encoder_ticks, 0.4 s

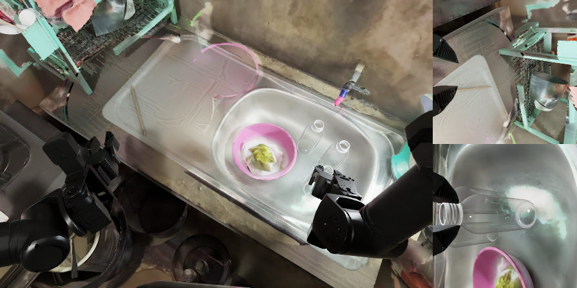R joints -118 -22 176 -135 18 63 26, 436 -307 191, 62 -23 -75, 34 94 -1, 27. L joints -84 69 -125 -132 91 -35 70, 476 278 294, 85 18 -50, 32 -92 21, 30. Camera 136 -13 986, 43 1 -90, 2 -100 0
706,1796,4055,517,2247,2765,2344,27,1089,2833,623,545,3084,1651,2842,30

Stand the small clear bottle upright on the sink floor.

740,1779,4044,542,2288,2768,2370,0,1089,2833,623,545,3084,1651,2842,30
